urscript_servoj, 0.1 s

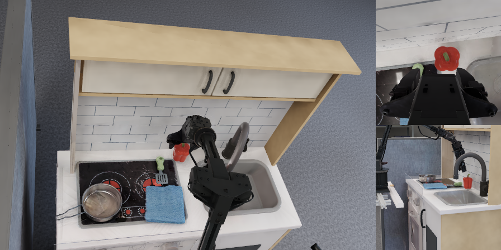R joints -11 20 6 4 45 -9, 401 -70 98, 33 -3 -94, -9 -100 0, 51. Camera -208 241 896, 62 -31 -72, -18 -95 25
servoj([-0.1941, 0.3406, 0.1113, 0.0785, 0.7820, -0.1536])
rq_move(0)

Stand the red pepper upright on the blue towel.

servoj([-0.2329, 0.3937, 0.0784, 0.0956, 0.7563, -0.1833])
